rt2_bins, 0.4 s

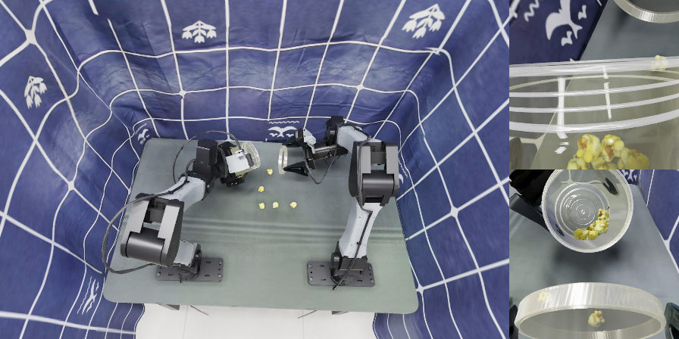R 354 -64 120, -2 94 -34, 100 2 0, 94. L 341 96 105, 64 -54 -55, -77 -40 -51, 94. Camera -189 41 947, 51 0 -86, 3 -100 1

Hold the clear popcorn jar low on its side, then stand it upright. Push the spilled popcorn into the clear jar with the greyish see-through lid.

0 128 125 125 132 128 124 37 130 121 129 146 165 104 40
